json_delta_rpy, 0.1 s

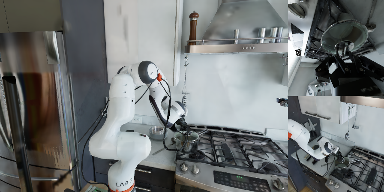R 620 -222 189, 41 -47 -78, 76 65 0, 46. Camera -510 -303 713, 91 35 -23, 36 -93 0

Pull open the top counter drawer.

{"arm": {"position": {"x": -7.6, "y": 6.6, "z": 14.1}, "rotation": {"roll": -0.4, "pitch": 0.0, "yaw": 0.1}, "grip": 0.45}}
